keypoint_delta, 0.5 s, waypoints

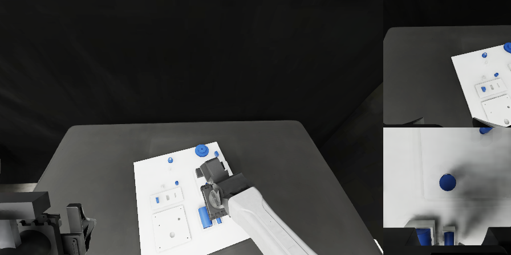R 93 614 116, -5 99 16, 96 0 28, 28. L -254 414 56, -2 65 76, 100 0 3, 74. Camera 642, 1 77 63, 100 -1 0

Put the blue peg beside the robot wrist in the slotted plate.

R501490499502498508494498505 L500500500495500500504500500
